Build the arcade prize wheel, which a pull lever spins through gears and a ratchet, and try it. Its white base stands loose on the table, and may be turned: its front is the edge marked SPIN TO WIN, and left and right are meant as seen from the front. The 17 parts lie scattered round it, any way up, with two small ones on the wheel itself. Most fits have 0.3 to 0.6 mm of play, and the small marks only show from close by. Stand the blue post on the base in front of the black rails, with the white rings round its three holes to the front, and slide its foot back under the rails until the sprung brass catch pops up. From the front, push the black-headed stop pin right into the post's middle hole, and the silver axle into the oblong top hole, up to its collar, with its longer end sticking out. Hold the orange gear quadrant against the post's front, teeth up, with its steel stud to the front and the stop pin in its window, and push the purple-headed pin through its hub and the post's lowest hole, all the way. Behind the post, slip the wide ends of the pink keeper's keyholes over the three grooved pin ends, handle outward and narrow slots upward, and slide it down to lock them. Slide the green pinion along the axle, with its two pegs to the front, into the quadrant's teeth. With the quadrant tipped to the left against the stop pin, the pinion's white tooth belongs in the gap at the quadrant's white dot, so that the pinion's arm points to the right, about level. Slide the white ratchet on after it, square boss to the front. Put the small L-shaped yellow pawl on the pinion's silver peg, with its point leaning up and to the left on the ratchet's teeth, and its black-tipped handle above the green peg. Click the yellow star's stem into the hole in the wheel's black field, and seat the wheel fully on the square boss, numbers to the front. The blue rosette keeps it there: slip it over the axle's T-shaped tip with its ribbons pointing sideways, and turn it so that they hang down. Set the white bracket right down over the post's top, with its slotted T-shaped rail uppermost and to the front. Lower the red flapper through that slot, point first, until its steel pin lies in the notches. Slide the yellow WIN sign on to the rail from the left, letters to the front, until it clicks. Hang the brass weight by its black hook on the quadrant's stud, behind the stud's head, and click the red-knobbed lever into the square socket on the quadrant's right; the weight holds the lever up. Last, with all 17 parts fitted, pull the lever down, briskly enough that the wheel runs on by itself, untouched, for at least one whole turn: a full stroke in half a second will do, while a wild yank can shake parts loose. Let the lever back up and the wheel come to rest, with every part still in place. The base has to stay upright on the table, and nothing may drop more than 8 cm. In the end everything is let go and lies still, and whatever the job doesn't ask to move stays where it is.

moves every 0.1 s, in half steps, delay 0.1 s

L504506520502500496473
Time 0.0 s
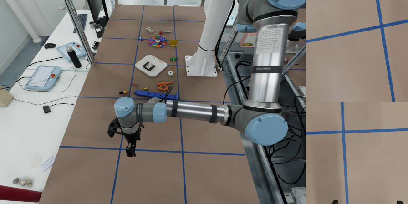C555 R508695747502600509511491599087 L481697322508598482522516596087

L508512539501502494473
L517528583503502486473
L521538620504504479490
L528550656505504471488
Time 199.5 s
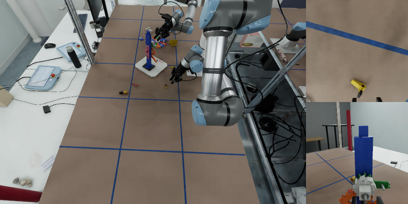C555 R510687544438527427424503565034 L539730467458590491531505405032

L460508504545368447500
L456516503541376451500
L458518502532394456500
L460518502526410463500
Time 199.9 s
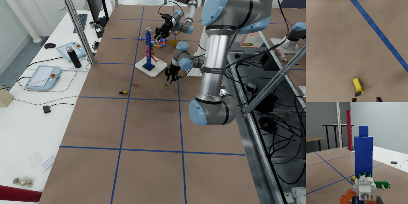C555 R510687544438527427424503565034 L535730467484599494578509438032

L468516501519432470500
L474512501514450478500
L482508500508468485500
L490506499505480491500
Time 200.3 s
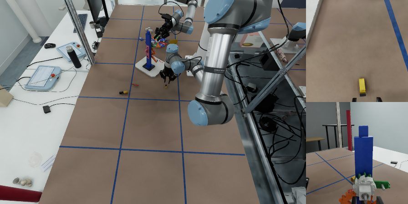C555 R510687544438527427424503565034 L531732467498600501594502466032

L494502501504490496500
L496502500502494498500
hold
hold
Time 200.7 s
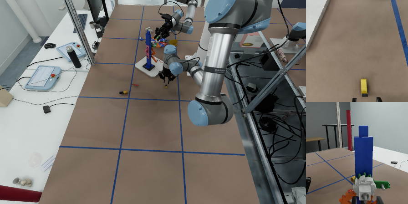C555 R510687544438527427424503565034 L530733467501600502596500472032

hold
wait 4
L500518500
L502536500502502502500
L502548500
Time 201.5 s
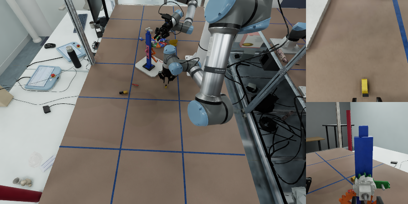C555 R510687544438527427424503565034 L530733467501600503596500473032

L502556500
L504556498
L502554500
L502548500
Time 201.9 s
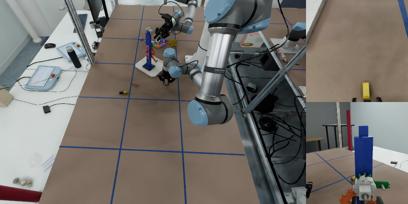C555 R510687544438527427424503565034 L530739467501600504596501472032

L502544502
L502536502
L502530502
L502522502
